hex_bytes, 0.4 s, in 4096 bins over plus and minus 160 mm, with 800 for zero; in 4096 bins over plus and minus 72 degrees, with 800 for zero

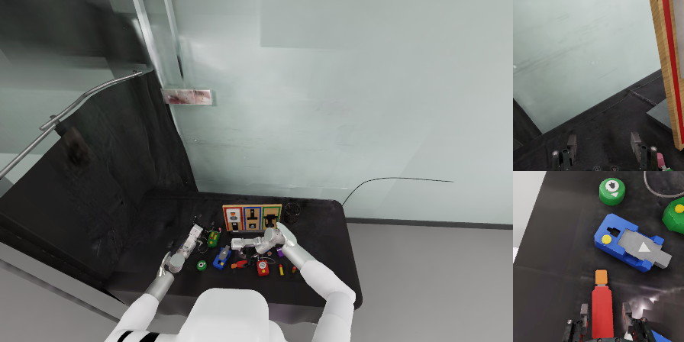R -51 1137 456, -56 82 -8, -15 0 99, 43. L -254 1081 640, 36 12 93, 86 33 -38, 70. Camera 1186, 1 74 68, 100 -1 0

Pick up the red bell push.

7F07F29AC7FC7F280F66A800800800800800800000
